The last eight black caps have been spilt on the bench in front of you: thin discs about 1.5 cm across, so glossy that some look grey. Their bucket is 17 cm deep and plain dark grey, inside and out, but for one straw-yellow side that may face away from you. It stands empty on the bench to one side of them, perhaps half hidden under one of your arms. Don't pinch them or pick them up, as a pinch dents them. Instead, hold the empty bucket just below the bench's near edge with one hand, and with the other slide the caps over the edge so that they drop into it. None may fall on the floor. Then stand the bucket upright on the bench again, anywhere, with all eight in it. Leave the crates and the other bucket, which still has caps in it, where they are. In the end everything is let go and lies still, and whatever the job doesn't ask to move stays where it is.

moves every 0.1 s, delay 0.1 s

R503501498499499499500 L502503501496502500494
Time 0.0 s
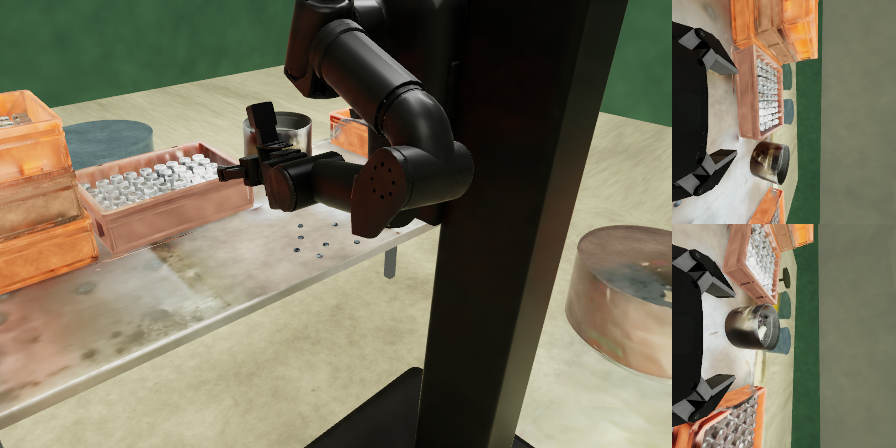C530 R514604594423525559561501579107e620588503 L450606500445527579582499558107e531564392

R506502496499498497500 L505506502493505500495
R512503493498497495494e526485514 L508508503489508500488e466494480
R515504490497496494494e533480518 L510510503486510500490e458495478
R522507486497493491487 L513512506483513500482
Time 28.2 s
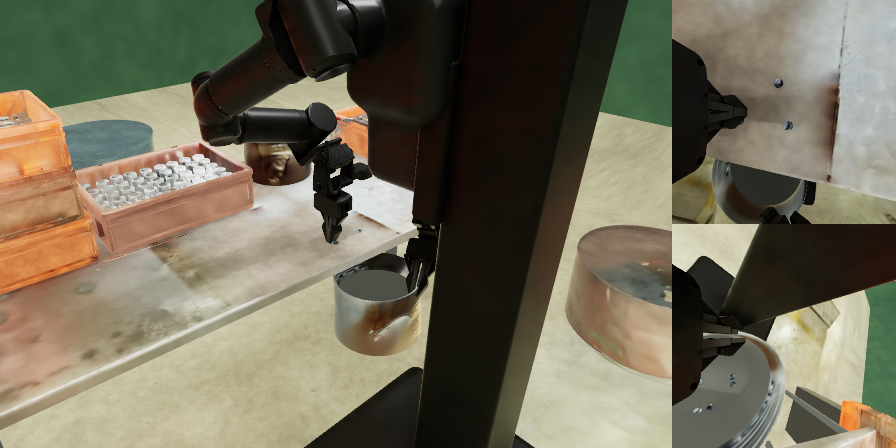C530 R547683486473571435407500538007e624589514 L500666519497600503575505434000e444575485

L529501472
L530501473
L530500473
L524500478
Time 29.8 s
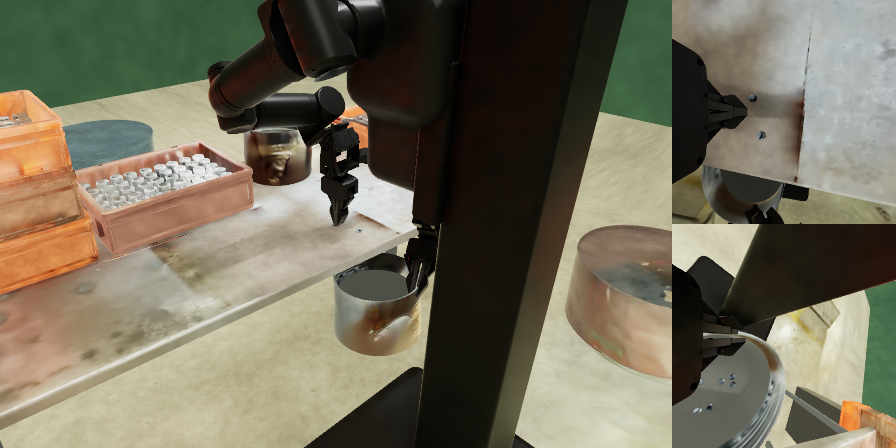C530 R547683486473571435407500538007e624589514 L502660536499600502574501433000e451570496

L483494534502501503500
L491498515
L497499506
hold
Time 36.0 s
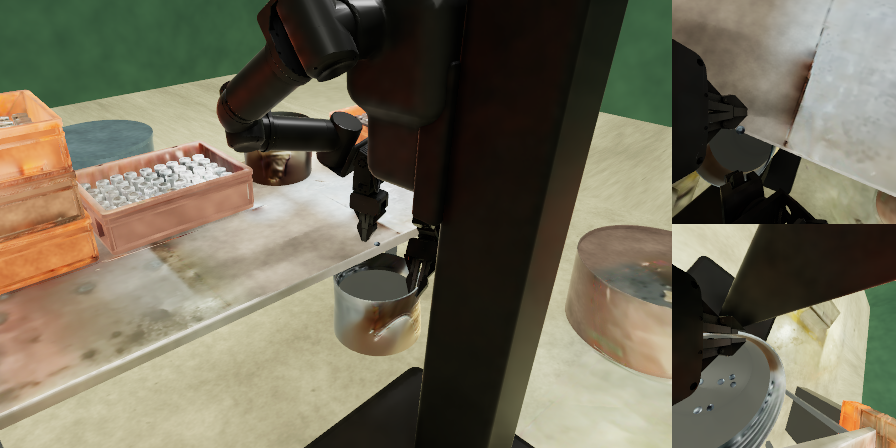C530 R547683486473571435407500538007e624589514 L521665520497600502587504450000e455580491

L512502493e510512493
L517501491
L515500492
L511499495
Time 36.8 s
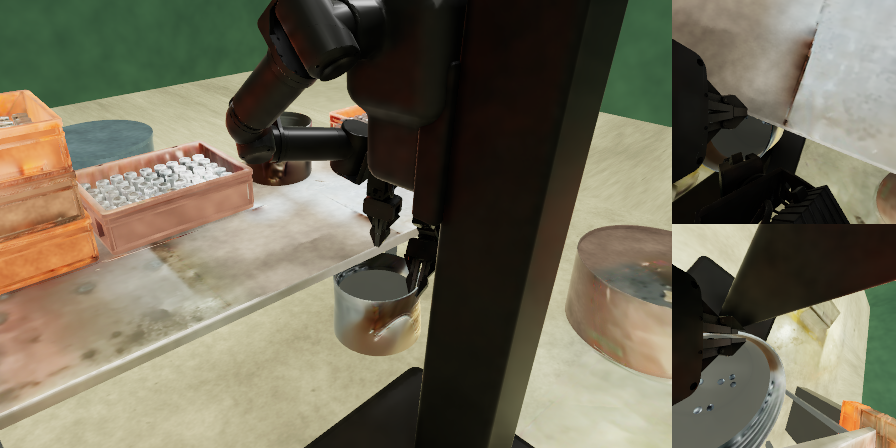C530 R547683486473571435407500538007e624589514 L529665515497600502587504450000e460585489

L491485500
L480489500
L461485497
L449480495
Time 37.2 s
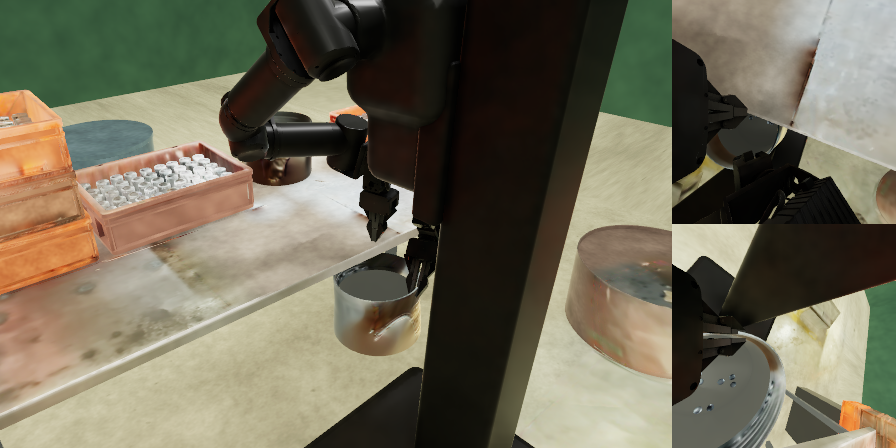C530 R547683486473571435407500538007e624589514 L524660514498600502586503450000e454582487

L440477495
L438476495e455464476
L438475495e458462473
L436475496501499502500
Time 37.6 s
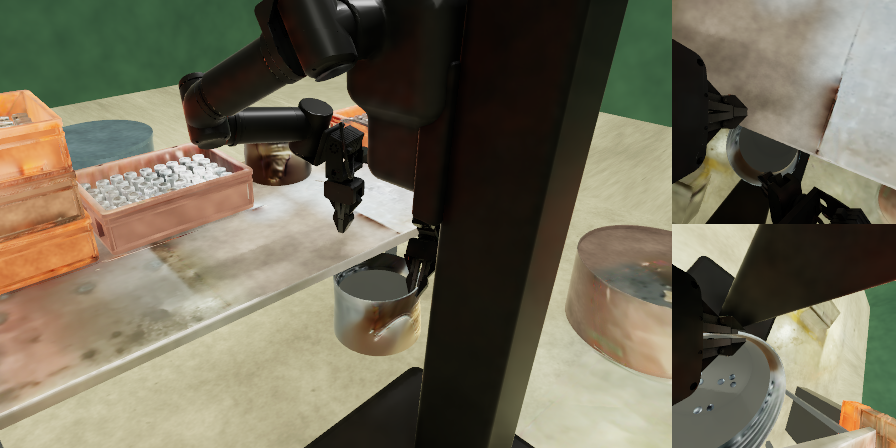C530 R547683486473571435407500538007e624589514 L503651510499600501586502450000e438572478

L438476496
L439476496
L453481497
L466486499501498501500
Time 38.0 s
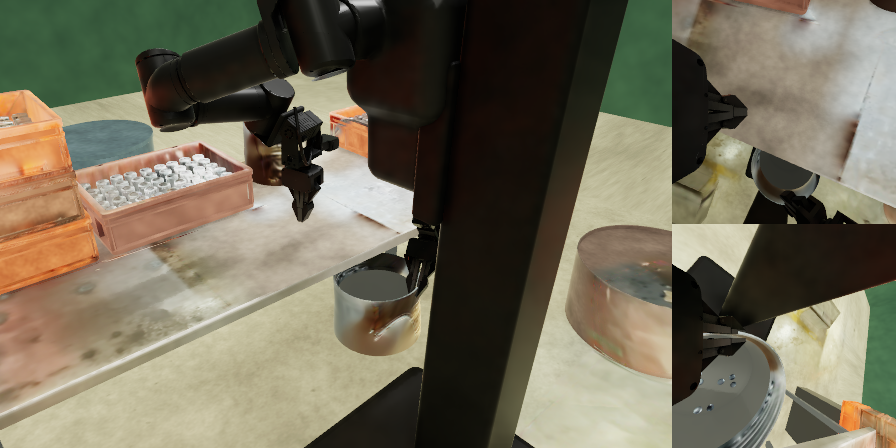C530 R547683486473571435407500538007e624589514 L482643507498600501586502450000e427560466

L484493500
L493497502e497492498
Le498495501
hold
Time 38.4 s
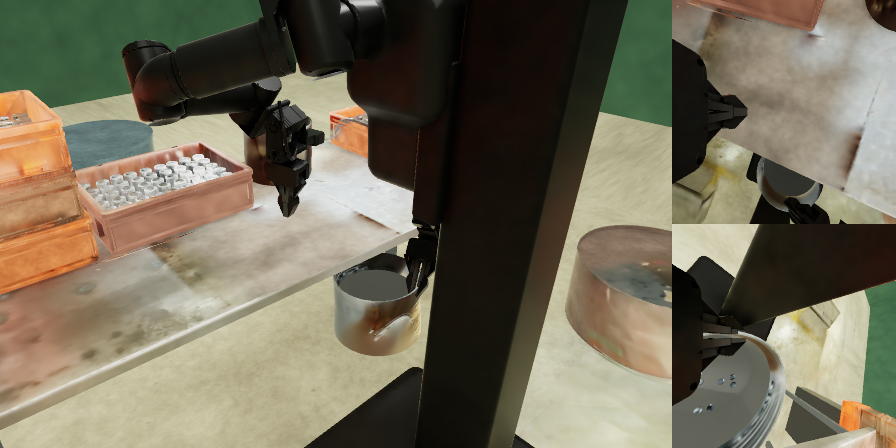C530 R547683486473571435407500538007e624589514 L474640507497600502587503452000e425556461

hold
hold
R509501499
R517502498
R539505495
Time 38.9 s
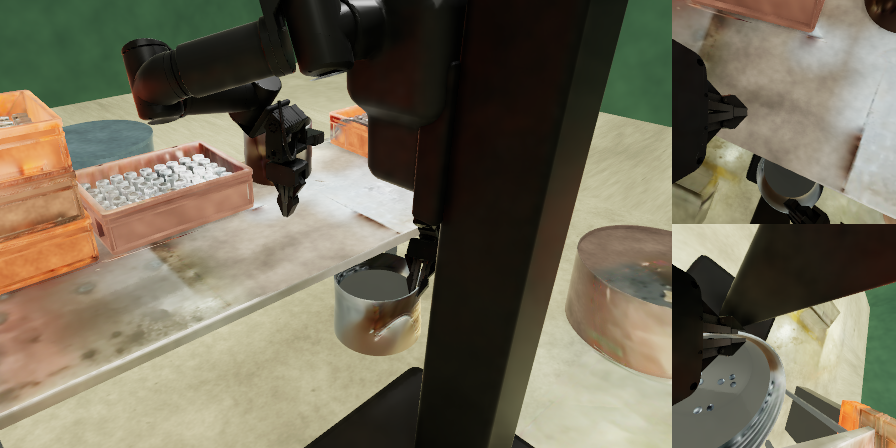C530 R549683485473571435407500538007e625588514 L474640507497600502587503451000e425555461

R554506494
R563506494
R561503494
R550489500
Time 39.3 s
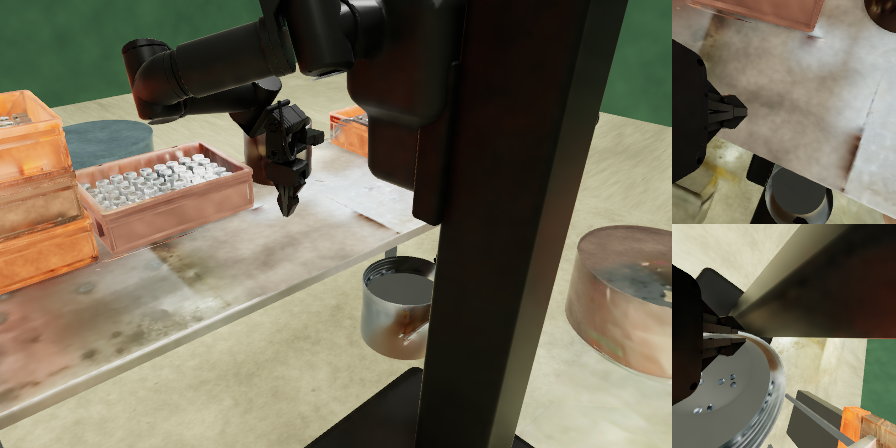C530 R568685484472571435408499538007e634581517 L474640507497600502587504451000e425555461

R542475505499501499495
R530458512500503500495
R529449514500503499495
R528442516500504499495
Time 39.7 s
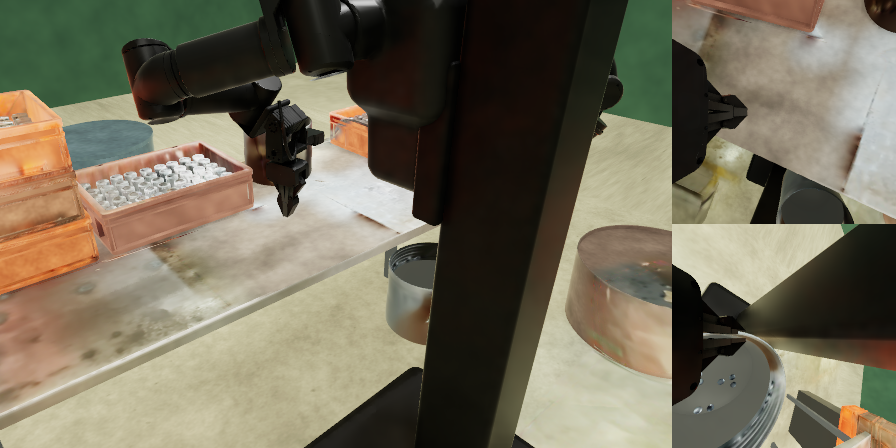C530 R582674487471571436409500541007e644566521 L474640507497600502587503451000e425555461

R530441516500504499495e526434524
R530440516500503499495e519430526
R532439515499502499495
R530439515499503499495
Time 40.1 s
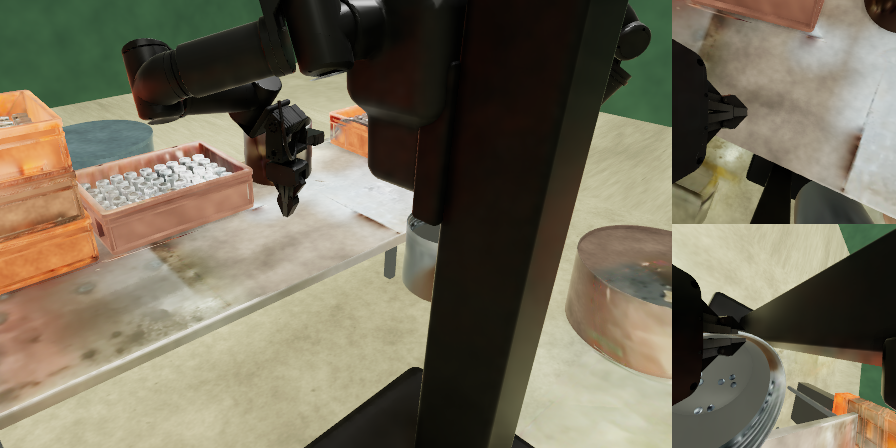C530 R591650495466571438412499547006e653541528 L474640507497600502587503451000e425555461

R531440516499504499495
R526446515500504499495
R522454516500503498495
R505467521500503498495
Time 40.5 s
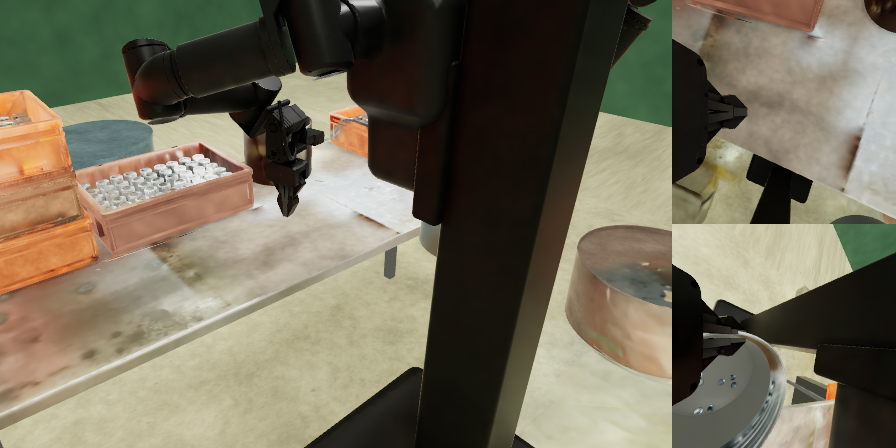C530 R601628502463570439414499552006e653517529 L474640507497600502587503451000e425555461

R492478527500503499495
R474489533501503500495
R465497537501503500495
R455499542500503501495
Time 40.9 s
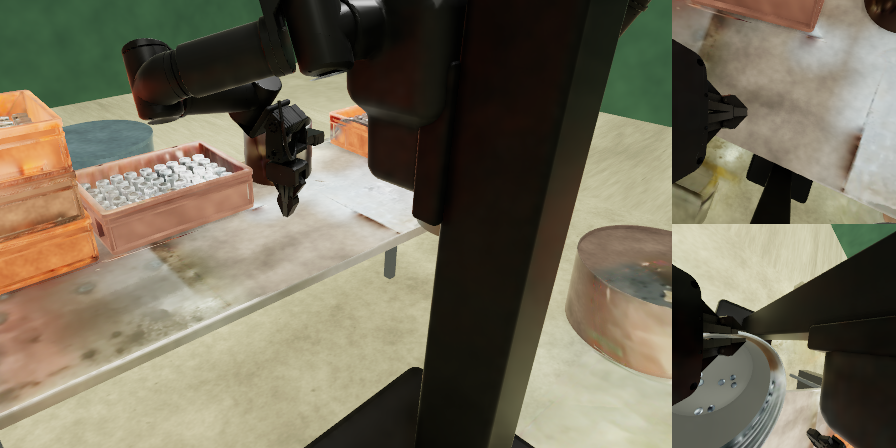C530 R595620513461571441418501557006e651510531 L474640507497600502587503451000e425555461

R452500545500504501495
R450500546501503501495
R450500547502503501495
R450499546502503502495
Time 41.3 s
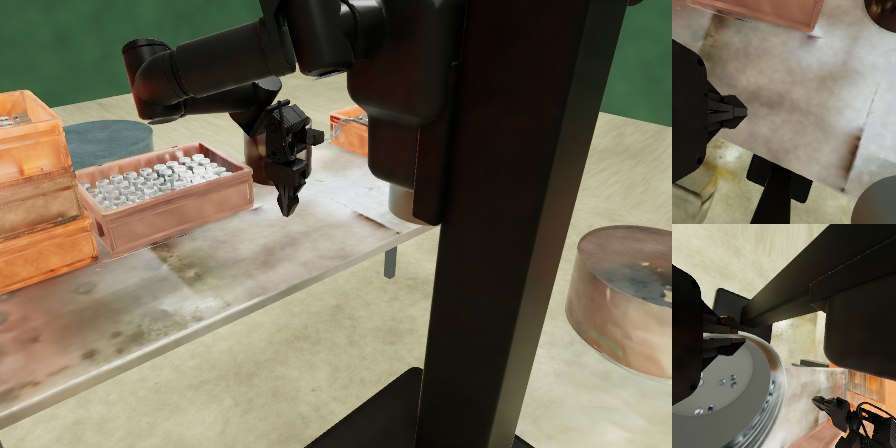C530 R579620529457571443422502562006e652518541 L474640507497600502587503451000e425555461

R452499545501503502495
R460503537501502501495
R468508531502501501495
R481517517
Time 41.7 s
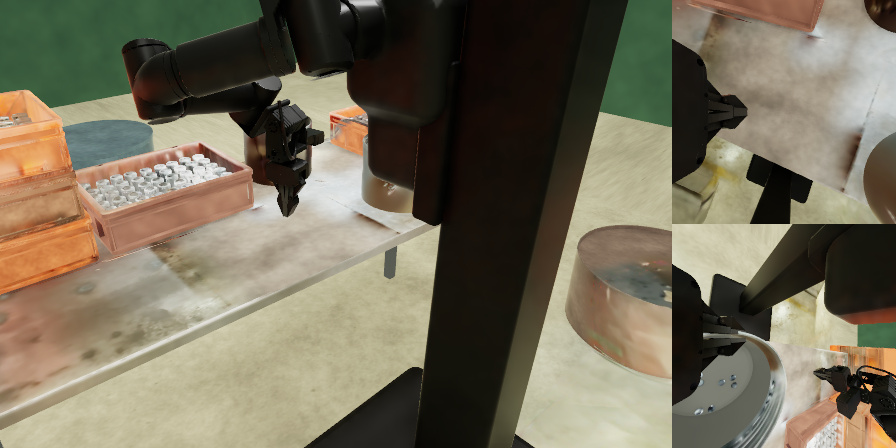C530 R559621547454571446425501566006e648529556 L474640507497600502587503451000e425555461

R492525507
R499522501
R500515500
R499507500
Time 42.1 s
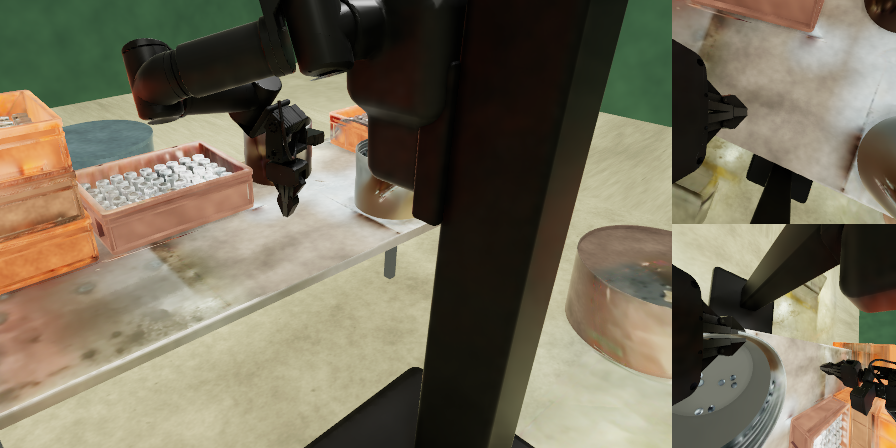C530 R556628550453571447426500567006e644533565 L474640507497600502587503451000e425555461

R500502500
hold
hold
hold
R499500501500500500521
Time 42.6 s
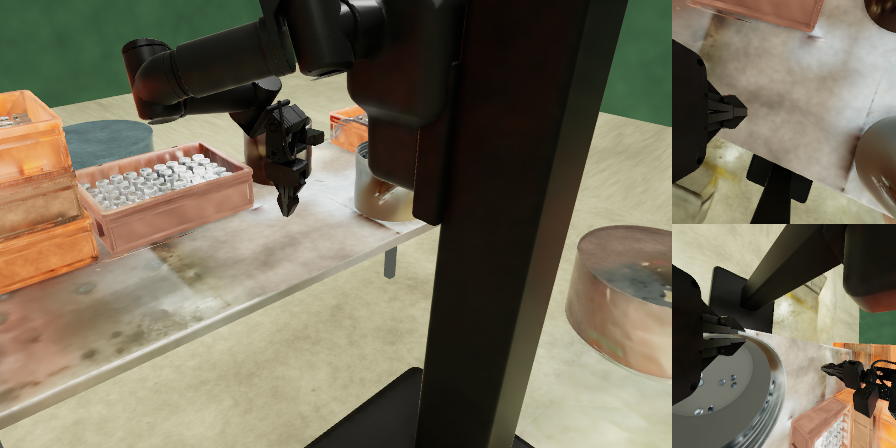C530 R556630550453571447425500567006e643533567 L474640507497600502587503451000e425555461

R499500501500500500521
R500500501500500500517
R500501500500500500505
hold
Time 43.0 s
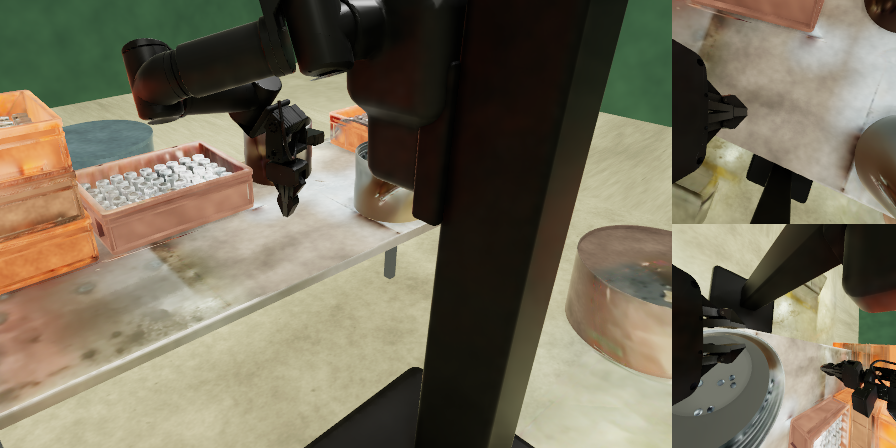C530 R556630550453570447425500566025e643533566 L474640507497600502587503451000e425555461

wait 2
R503492503500501499508
R505483505500501499508
R509465512500501500524
R512453516501500501520
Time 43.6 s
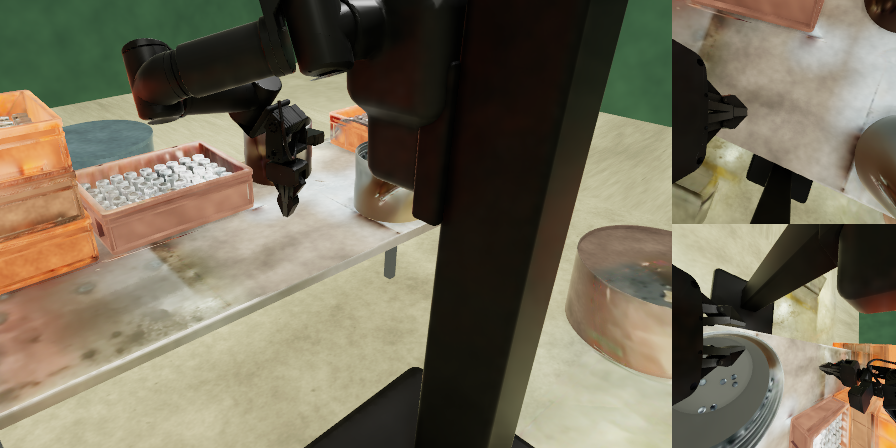C530 R557627550453571447425501567032e645532564 L474640507497600502587503451000e425555461

R509460515502501501521
R506472511501501501511
R503486505500500501506
R500495503
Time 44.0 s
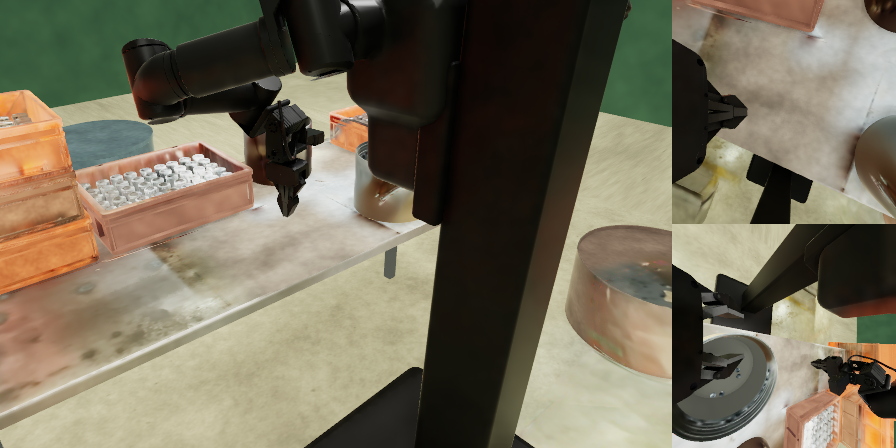C530 R561612555453570447426501567058e650528551 L474640507497600502587503451000e425555461

hold
hold
hold
hold
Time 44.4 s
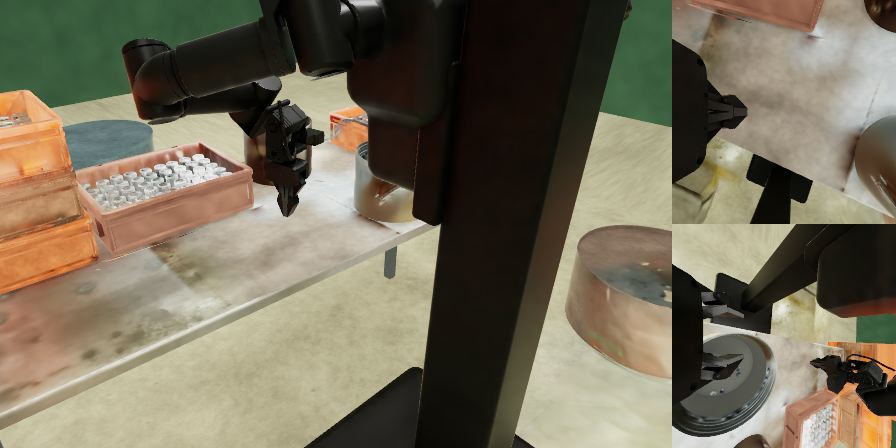C530 R561611556453570447426500567058e651528550 L474640507497600502587503451000e425555461

hold
hold
hold
hold
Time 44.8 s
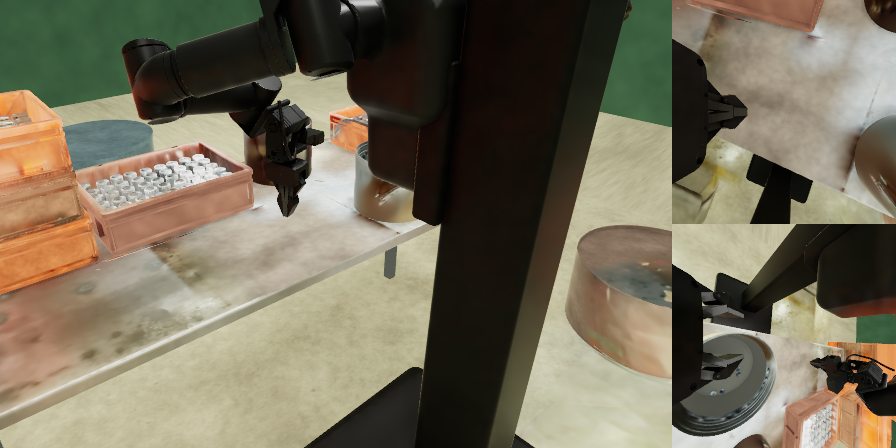C530 R561611556453570447426500567058e651528550 L474640507497600502587503451000e425555461

hold
hold
hold
hold
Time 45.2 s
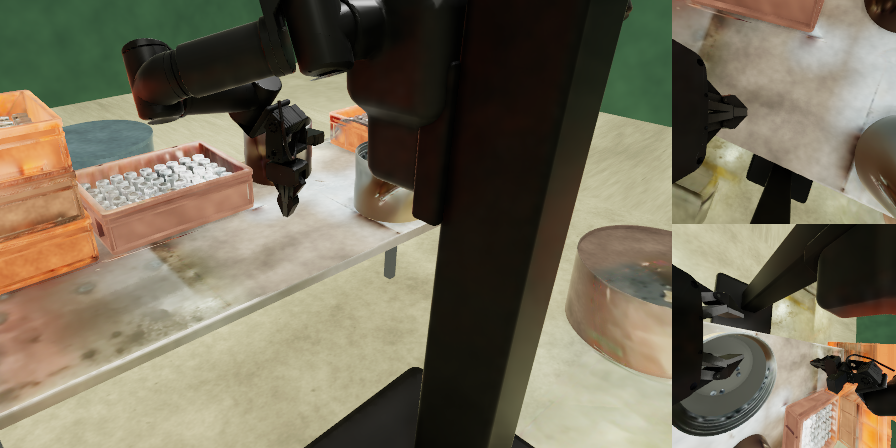C530 R561611556453570447426500567058e651528550 L474640507497600502587503451000e425555461

done
